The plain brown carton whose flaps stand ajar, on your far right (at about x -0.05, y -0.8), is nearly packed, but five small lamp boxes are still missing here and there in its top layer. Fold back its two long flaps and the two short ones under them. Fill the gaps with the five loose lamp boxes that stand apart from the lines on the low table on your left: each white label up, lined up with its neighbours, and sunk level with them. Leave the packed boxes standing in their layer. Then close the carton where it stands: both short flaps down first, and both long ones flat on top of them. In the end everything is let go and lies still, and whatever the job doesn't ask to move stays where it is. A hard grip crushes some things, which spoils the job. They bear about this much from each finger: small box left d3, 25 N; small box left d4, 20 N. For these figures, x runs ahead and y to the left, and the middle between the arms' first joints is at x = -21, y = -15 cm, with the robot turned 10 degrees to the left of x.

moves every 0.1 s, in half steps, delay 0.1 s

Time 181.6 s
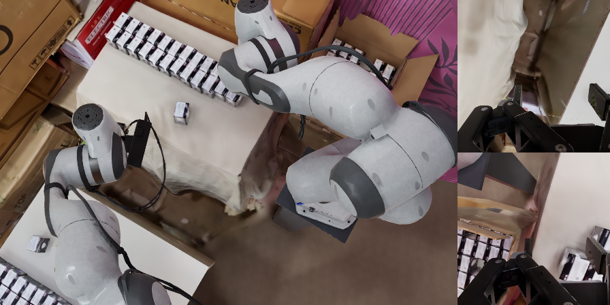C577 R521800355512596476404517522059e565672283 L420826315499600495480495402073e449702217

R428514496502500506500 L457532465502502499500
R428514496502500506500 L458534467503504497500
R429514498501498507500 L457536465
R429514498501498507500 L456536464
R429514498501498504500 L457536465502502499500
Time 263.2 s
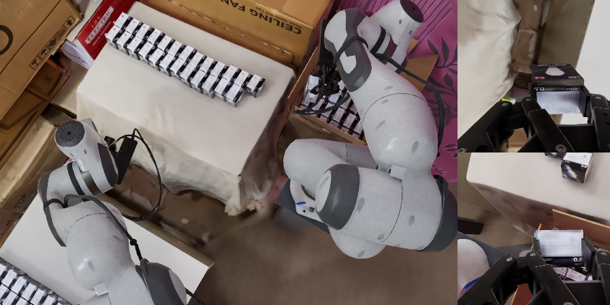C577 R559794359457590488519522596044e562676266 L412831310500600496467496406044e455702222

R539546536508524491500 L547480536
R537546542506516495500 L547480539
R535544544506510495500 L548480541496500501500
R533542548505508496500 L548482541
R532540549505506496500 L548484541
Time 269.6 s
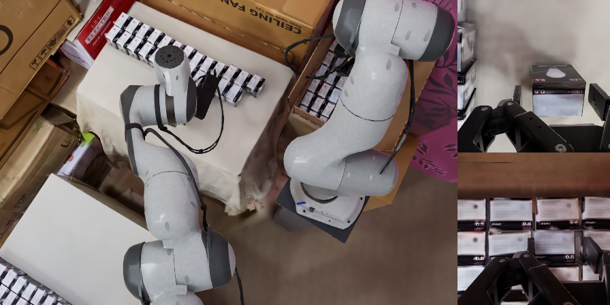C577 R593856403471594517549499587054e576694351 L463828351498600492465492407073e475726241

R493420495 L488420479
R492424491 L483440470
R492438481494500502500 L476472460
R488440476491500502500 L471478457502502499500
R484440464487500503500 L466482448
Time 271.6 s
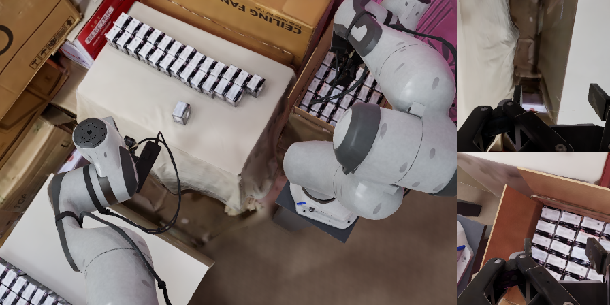C577 R572801367467592481517526595060e568672285 L428803300499600495459495409073e469683204

R453474464504472499500 L465488446
R450480466504474499500 L465488446
R446486471506474501500 L465488446503502500500
R444490475507476499500 L466490448503504500500
R438496483507478499500 L463490445
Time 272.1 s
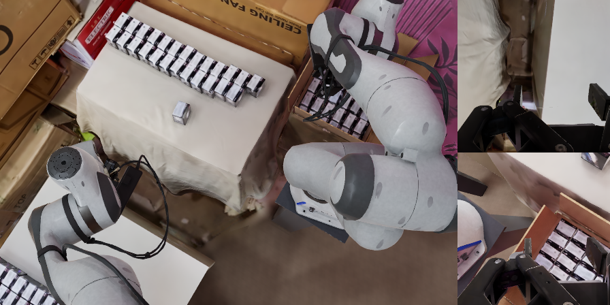C577 R559795359474594476491522597060e567675270 L418800285499600496457496410073e469678195

R432502485506480498500 L465488446
R430506492506482498500 L482492471
R428508494509484498500 L498498494
R427510495509484498500 L505502509
R428512494509484498500 L499502506
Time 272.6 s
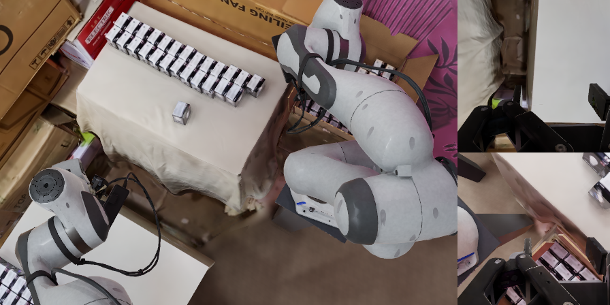C577 R542796356481596478474517595060e569676266 L413798276499600497456497410073e470676189

R428512496509482498500
R428512496509482498500
R428512496507480497500
R428512496509480495500
R429514498509480495500
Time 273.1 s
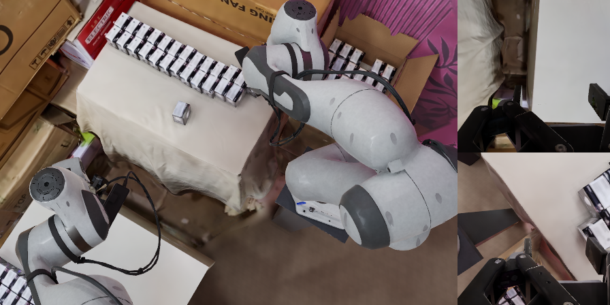C577 R522799355489598483455511589060e570675270 L413798276499600497456497410073e470676189

R429514495510478497500
R429514495509478498500
R429514495510476497500
R431516497510476497500
R433516497511476494500
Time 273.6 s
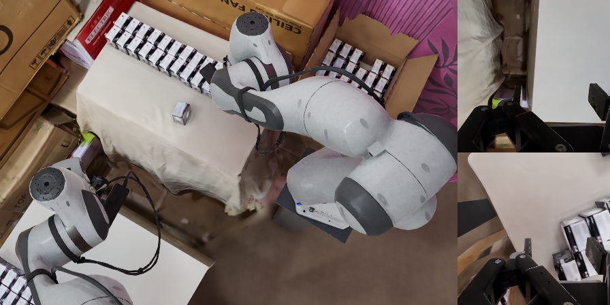C577 R506802353495599490438505579060e566673278 L413798276499600497456497410073e470676189

R433516497511476494500
R431516497511476494500
R431516497510476497500
R433514497510476497500
R433514497511476494500
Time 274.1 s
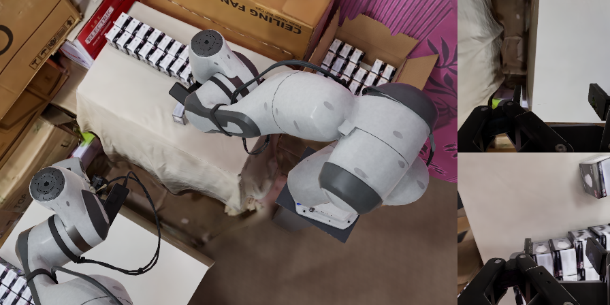C577 R488806352501600499422502562060e557671289 L413798276499600497456497410073e470676189

R432514495511476494500
R436514500509478495500
R450512502507482497500
R460510501507486497500
R476504499504492499500
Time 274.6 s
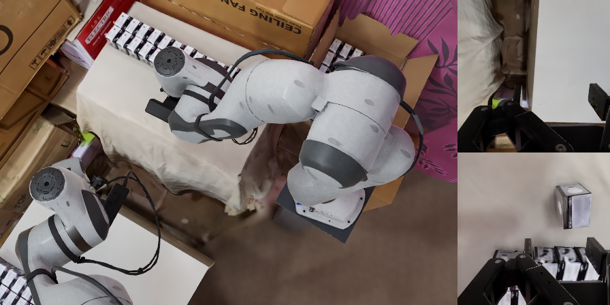C577 R472809352505600508411501545060e549672299 L413798276499600497456497410073e470676189

R480504498503494500500
R482504499503492500500
R476506496503492497500
R480506498503494497500
R484504500
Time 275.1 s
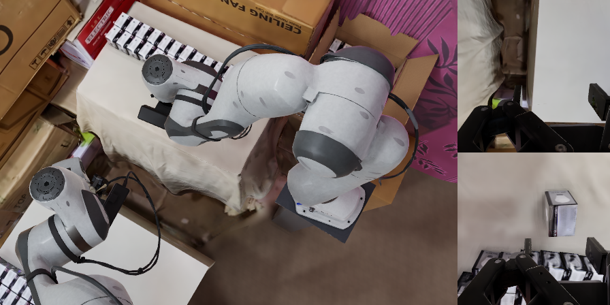C577 R467811351506599511408501539060e546673303 L413798276499600497456497410073e470676189

R486502498503496500500
R485502497503494500500
R483504495502494499500
R490504498
hold
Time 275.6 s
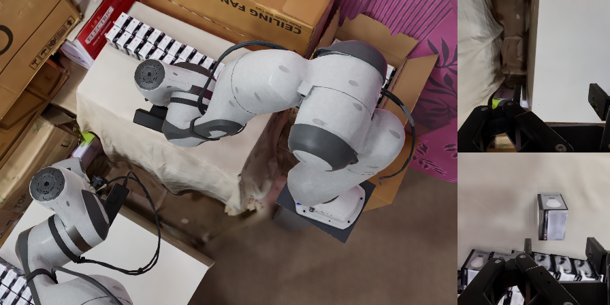C577 R463811351506599513406501535060e544674306 L413798276499600497456497410073e470676189

hold
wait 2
R503526500501498502500
R504554502501496502500
R503570503
R499562506
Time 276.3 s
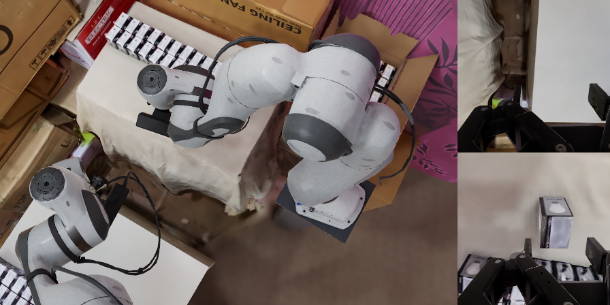C577 R464818351506599514406501533060e542675311 L413798276499600497456497410073e470676189

R498540507
R497530503
R497516503500498500472
R497506503500498500472
R496500501500500500475
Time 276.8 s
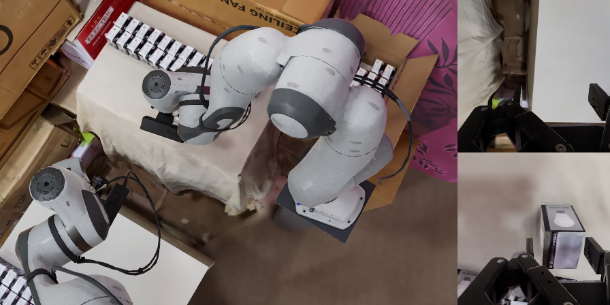C577 R464827352506599514405501533052e537679319 L413798276499600497456497410073e470676189

R497500500500500500485
R500500500500500500495
hold
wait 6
R500462500
R500422500
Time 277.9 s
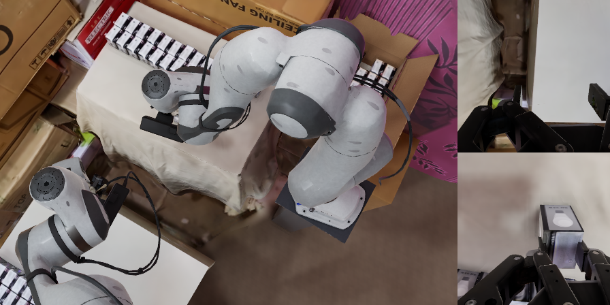C577 R464826352505599514405501533032e538678318 L413798276499600497456497410073e470676189

R502394499
R502402493
R502452496
R500490500
R497508500
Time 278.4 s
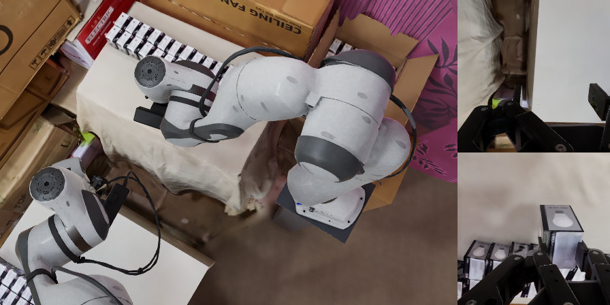C577 R464807352506599514405501533032e547673301 L413798276499600497456496410073e470676189

R497502503
R497496503
hold
hold
hold
